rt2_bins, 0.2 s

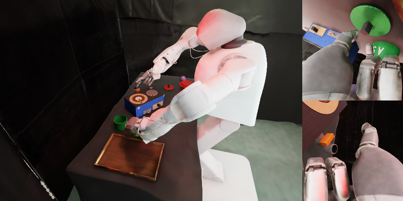R 585 -70 140, 43 76 -48, -22 61 77, 95, tips -59 -44 198, -61 -158 197, -24 -78 95, -3 -79 90, 15 -86 80. L 465 274 53, 8 -50 -86, 99 11 3, 29, tips -47 76 196, -46 114 195, -26 77 97, -6 79 92, 12 85 81. Camera 159 968 784, 24 -78 -58, -95 -30 0

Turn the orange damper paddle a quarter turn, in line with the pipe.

0 128 128 128 128 127 128 0 128 128 128 128 128 128 128 128 128 128 128 128 128 128 128 128 128 128 128 128 128 169 128 128 128 128 128 128 128 128 128 128 128 128 128 128 128
